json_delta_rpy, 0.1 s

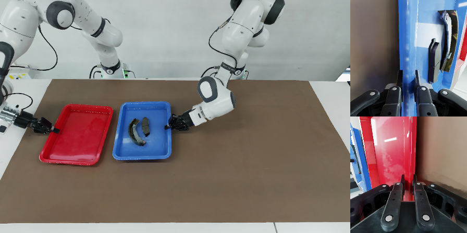R 526 -582 22, 5 77 -64, -4 -64 -77, 15. L 517 -35 39, 0 -79 -62, 1 -62 79, 16. Camera 1053 -28 861, -59 3 -80, 2 100 2

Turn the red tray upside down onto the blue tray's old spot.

{"right": {"position": {"x": 0.0, "y": -0.2, "z": 8.8}, "rotation": {"roll": 0.4, "pitch": 0.1, "yaw": 0.1}, "grip": 0.00}, "left": {"grip": 0.00}}
